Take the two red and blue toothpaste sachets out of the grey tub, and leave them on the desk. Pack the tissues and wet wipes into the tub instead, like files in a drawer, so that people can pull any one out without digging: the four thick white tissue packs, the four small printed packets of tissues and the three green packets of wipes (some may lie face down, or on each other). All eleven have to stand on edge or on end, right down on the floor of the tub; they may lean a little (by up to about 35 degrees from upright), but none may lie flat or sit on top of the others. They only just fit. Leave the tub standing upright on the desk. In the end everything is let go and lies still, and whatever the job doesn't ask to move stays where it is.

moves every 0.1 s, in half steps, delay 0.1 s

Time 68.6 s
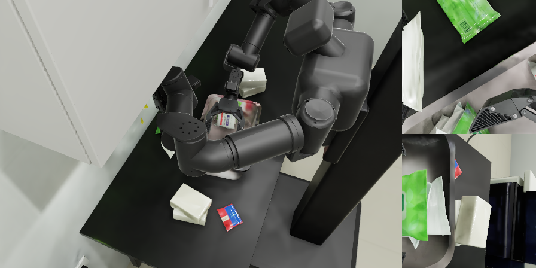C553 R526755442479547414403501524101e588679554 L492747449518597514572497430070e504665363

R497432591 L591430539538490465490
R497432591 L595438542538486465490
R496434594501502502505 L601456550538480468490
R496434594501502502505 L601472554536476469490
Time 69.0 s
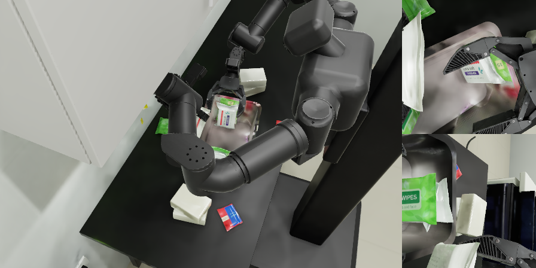C553 R527743460479547414403501524101e601670560 L511734459538582543578497438070e508669352

R496442585501502502507 L601506559529470474490
R496450572501502502505 L595530564524466481490
R496466549 L582570562515466490490
R493478535 L565594559509466496490
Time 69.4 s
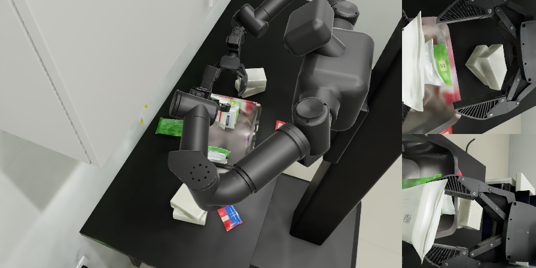C553 R527733474479547414403501524107e611666562 L528739473532567567591498458071e512680349

R497490517 L550606542502472499490
R497496508 L534602528499480503490
L514574515498486505490
L511550504498492501490
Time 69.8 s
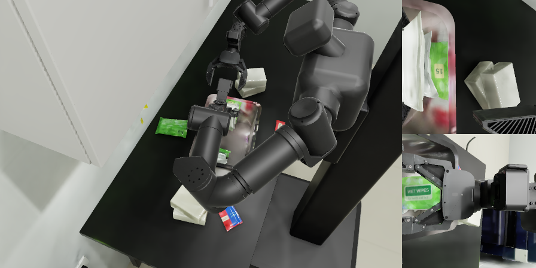C553 R526732476479547414403501525107e613665563 L534758480520567572597500474071e513691353

L503522501
L500510500
hold
hold
